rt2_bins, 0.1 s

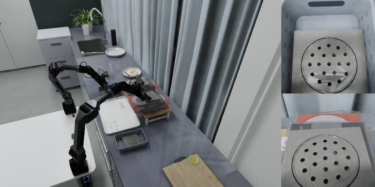R 514 -115 216, 84 3 -55, 3 -100 -1, 103. L 331 294 68, 55 -4 -83, -7 -100 0, 103. Camera 84 -1063 977, 31 75 -59, 92 -38 0

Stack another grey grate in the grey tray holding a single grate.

0 128 128 124 128 128 128 0 128 128 129 128 128 128 0
